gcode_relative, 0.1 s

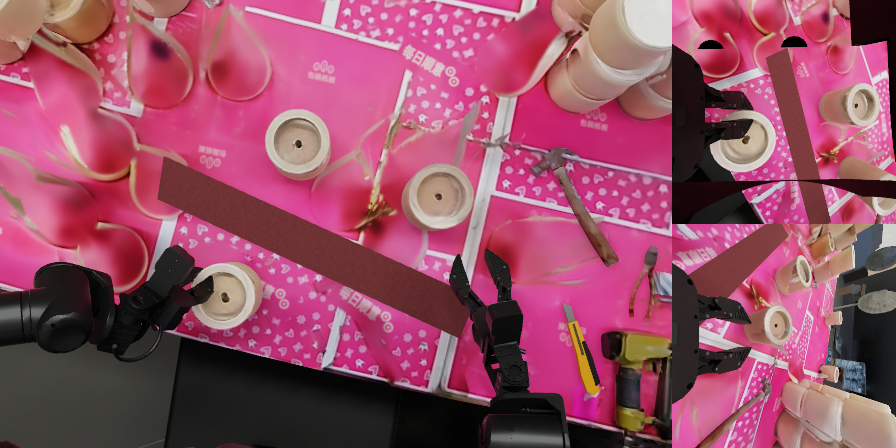R 391 -319 150, 72 26 -64, 34 -94 0, 47. L 272 174 124, 25 -17 -95, -49 -87 3, 18. Camera 364 -69 1352, 4 1 -100, 17 -99 0

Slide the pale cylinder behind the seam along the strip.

T1 G91 G1 X-0.2 Y0.1 Z-0.6 A0.0 B0.0 C0.0 S48.0
T2 G91 G1 X-0.3 Y0.4 Z0.2 A0.0 B0.0 C0.0 S0.0
